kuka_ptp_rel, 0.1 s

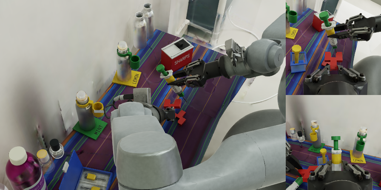R joints -36 40 -38 134 65 -20 62, 419 -60 165, 82 26 -52, 31 -95 1, 25. L joints -46 -43 111 -105 -87 10 28, 377 35 138, -5 -71 -70, -91 -25 32, 18. Camera 141 676 1068, 29 -55 -78, -89 -46 0

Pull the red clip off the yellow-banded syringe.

R: GRIP(0.0)
L: PTP_REL {A1 1.56, A2 0.99, A3 -0.21, A4 -1.73, A5 3.43, A6 -0.52, A7 -3.05}
L: GRIP(0.0)
